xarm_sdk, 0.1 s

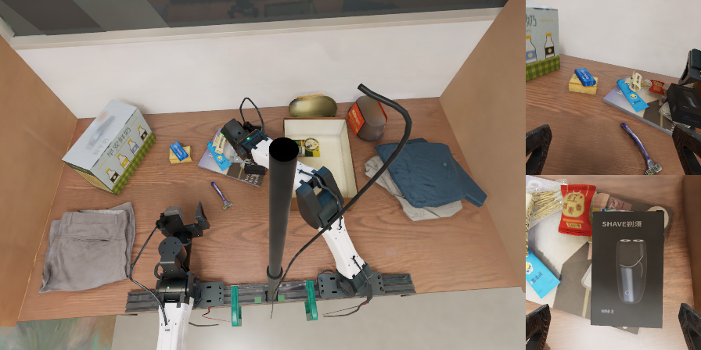R 445 37 129, 47 -4 -88, -15 -99 -3, 93. L 239 250 173, 99 1 -16, 4 -98 19, 94. Camera -104 18 1007, 47 -2 -88, -6 -100 -2
right.set_servo_cartesian([445.5, 37.2, 128.6, -177.8, -28.0, -9.4])
right.set_gripper_position(841)
left.set_servo_cartesian([238.9, 249.9, 172.7, 129.3, -75.7, 52.3])
left.set_gripper_position(850)

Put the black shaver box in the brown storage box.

right.set_servo_cartesian([448.7, 27.8, 111.9, -180.8, -29.0, -9.0])
right.set_gripper_position(847)
left.set_servo_cartesian([239.0, 249.8, 172.9, 129.2, -75.7, 52.4])
